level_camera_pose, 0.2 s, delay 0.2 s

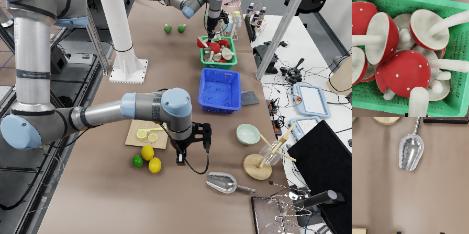R 33 679 294, 9 99 -6, -8 -5 -100, 52. L 249 792 1245, 0 100 2, 12 2 -99, 20. Camera 1011, 1 82 58, 100 -1 0
R508670324509599494492495400052 L562698561500600502512502401020

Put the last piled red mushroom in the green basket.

L579683561500600500512500401000
